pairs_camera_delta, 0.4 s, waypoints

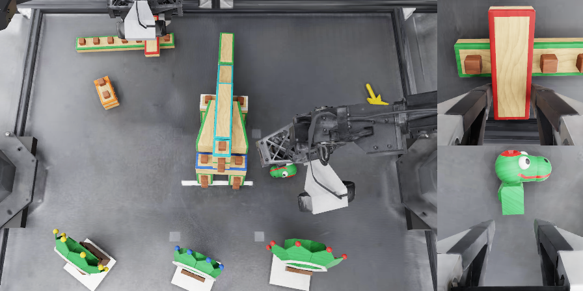R 138 11 752, -4 16 99, -97 25 -8, 32. L -151 -267 880, -2 27 96, -100 4 -3, 31. Camera 806, 0 -29 -96

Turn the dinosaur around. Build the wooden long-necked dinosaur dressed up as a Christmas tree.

R: position x=+0 y=+0 z=+0 rotation rx=-0.1 ry=+0.1 rz=-0.1 grip=+1 | L: position x=-1 y=+2 z=+4 rotation rx=-0.2 ry=-0.1 rz=+0.0 grip=-31
